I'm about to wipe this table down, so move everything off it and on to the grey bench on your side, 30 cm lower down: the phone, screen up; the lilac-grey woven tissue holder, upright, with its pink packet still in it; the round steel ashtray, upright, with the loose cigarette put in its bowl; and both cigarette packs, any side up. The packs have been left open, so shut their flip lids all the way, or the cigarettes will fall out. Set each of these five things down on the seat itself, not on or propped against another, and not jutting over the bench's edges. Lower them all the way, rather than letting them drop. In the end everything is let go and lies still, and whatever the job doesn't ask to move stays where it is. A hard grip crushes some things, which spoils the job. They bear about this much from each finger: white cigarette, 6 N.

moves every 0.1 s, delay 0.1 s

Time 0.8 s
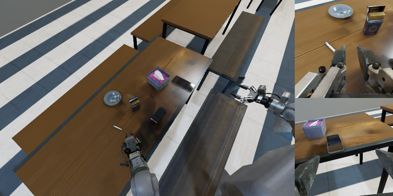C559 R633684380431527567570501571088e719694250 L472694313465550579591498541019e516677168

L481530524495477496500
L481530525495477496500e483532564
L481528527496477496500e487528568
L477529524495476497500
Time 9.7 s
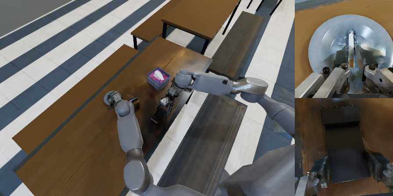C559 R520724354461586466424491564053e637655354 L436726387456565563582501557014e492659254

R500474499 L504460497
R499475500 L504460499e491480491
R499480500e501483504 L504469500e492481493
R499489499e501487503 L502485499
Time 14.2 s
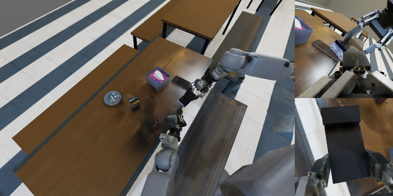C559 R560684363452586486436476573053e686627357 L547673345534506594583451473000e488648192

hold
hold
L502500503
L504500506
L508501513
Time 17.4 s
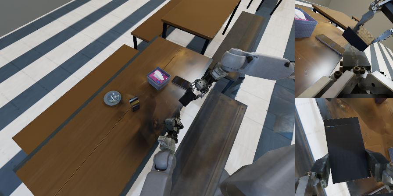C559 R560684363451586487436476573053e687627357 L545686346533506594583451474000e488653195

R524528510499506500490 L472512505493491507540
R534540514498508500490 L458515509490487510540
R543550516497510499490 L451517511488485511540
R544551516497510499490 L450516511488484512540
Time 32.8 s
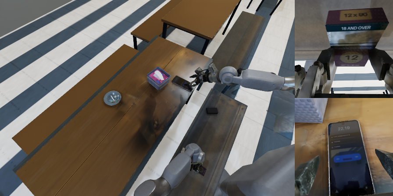C559 R573715420441570541558501581087e698645352 L593785272538590478555497583048e500686234

L504537489496497497490e519524484
L502519497e514517487
Re499492502 L504506495
Re499492502 L503500500
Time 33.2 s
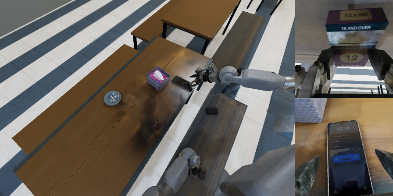C559 R573715420442570541558501581087e698643352 L595797268543587475551500586048e506693228

L502500500
L502500499
L502500499
hold
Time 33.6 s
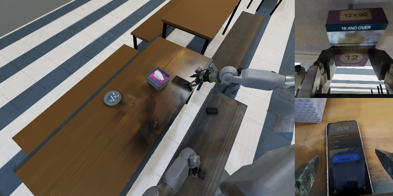C559 R573715420442570541558501581087e698641352 L595797268543587475551500586048e506693228

hold
hold
hold
R498504501
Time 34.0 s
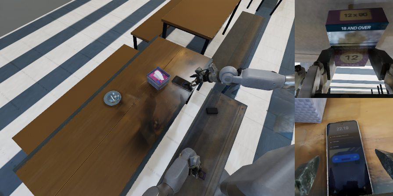C559 R573715420442570541558501581087e698641353 L596797268543586475551500586048e506693228

R496508502
R492518505
R490526506 Le508508490
R492527504e484502506 L500505500e511512488
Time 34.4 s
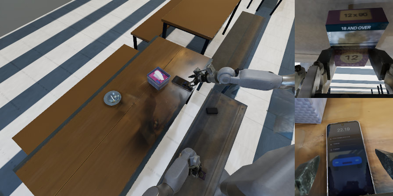C559 R570718422441569541558501581087e695642354 L595797268543587475552500586048e506694227

R496524503e487500505 L502509499
R500516503 L499515499
R501510502 L498517500
R501506501 L498513499e512511492
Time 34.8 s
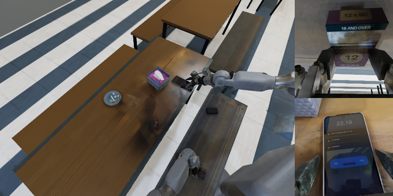C559 R568726422441570541558501581087e691643355 L596800268544586475551499586048e509697225

R501504500 L498509498e512511490
R501501501500500499460 L499504499499500500527
R501501501500500499460e498496501 L498502500500500501527
R500501501501500500460 L498501500500500501524
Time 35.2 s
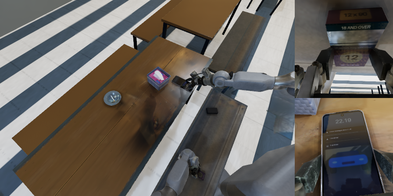C559 R568727422442570541558501581080e690643355 L596803267544586474551500586057e512699223

R501501500501500500460 L498500500500500501509
R501501500500500499460
hold
hold
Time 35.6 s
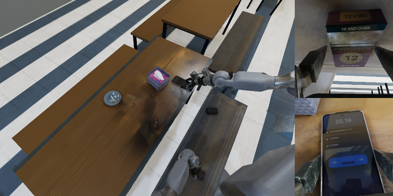C559 R568727423442570541558500581080e690643355 L596803268543587475551500586074e512699223

hold
R501497500 L499495500
R501493500 L498490501
R500483500 L495478503
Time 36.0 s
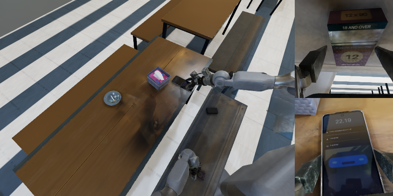C559 R568727422442571541558500581080e690642355 L596802267543587474552500586074e512699222

R499473501 L492468506
R497471503 L491460510e491492492
R496474503 L492457510e492492492
R498484502e501487501 L495466508
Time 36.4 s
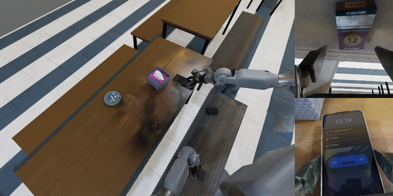C559 R569721422443571541558500581080e691640355 L593790269542587474552501586074e509696221

R498490502e499487501 L496476505
R499494502 L497488504
R497495501 L498495503
R496495500 L499499501
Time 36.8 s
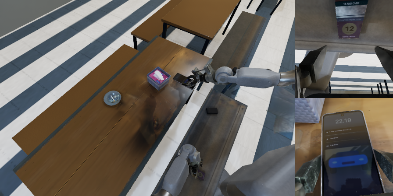C559 R570719422443571541558500581080e691637356 L592782270543587474552500586074e507694219

R496495501
R497496501 L498500501
R498496501 L498500501
R499497501
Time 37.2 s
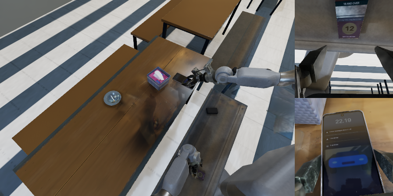C559 R569718422443571541558500581080e691636356 L592782270543587474551500586074e506694219

hold
hold
hold
R506500495500499501490 L495494504501500501500
R512500489500497501490 L490489507503500503500
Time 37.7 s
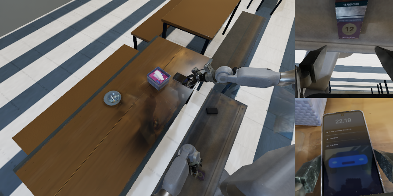C559 R568717422442570541558500582080e693636355 L591781270542587474551500586074e506693219

R528502477500495500490 L478476516507500508460
R540503467500493499490 L470466522510500511460
R548503459499491499490 L466458528513500512460
R549502457499491499490 L465456528513500513479e478472507
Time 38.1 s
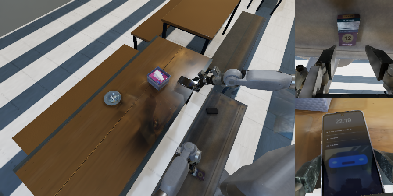C559 R579717412438570536550500586080e705635349 L581772277531594484551498586040e501688219

R550502457500491500490 L465454528513500513490e477469511
R549502456500491500490 L463455528513501514500
R549505457499491500490 L463456527512501514500
R547505458499491500490 L464456528512500513500
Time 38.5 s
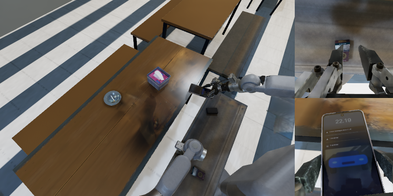C559 R598717395434570527537499593080e723633335 L565755288512599500551493586024e493676222

R543515463499492500490 L463455529513500514500e480460514
R538522467499492500490 L463455528513500514500e478450516
R533536471498491499490 L462456528513501514500
R529544475498491499490 L461457528512500514500
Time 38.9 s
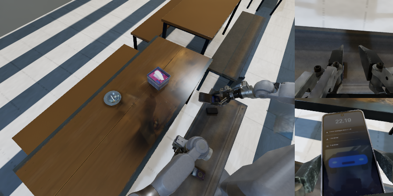C559 R613722381430569518524499597080e734632322 L549737299493598518552488584024e487662226

R525555481499492499490 L460462527511498512500e490460503
R523563484499492498490 L458465529511497511500
R520568483498491498490 L455473530510494507500
R519568484498491498490 L454479531509492504500
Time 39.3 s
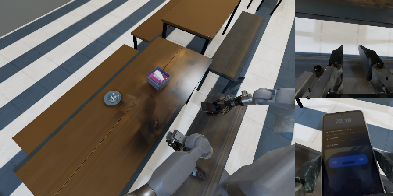C559 R620742374428569508511499599080e733634324 L533723311477592532552483584024e483649227

R520569485498491497490e481526520 L449486534508489501500e497485492
R520569484499491497490e481532517 L448491536507487499500e498487497
R518567485499491499490 L444496536506485498500
R519568484498491499490 L444498535506485497500
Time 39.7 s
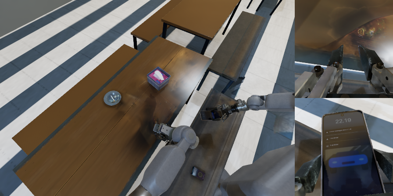C559 R626766369428569498496499600080e724643333 L514718324471588538538474589024e482644224

R520567486499491498490 L444498536507485497500
R520567485499491497490 L445499536507485496500
R514554490499495498490e480538502 L446500535506486496500
R509542495e486533497 L444499535506485496500
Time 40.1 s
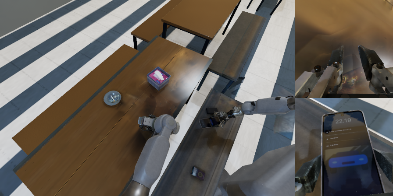C559 R631790364429569488484500599080e714656339 L493716339468586540518464592024e482645226

R504522499 L445500535506485496500
R503509498 L445501534506485496500
R502502499 L445501534506485496500e507519524
R502501500 L444500534506485496500e509522528
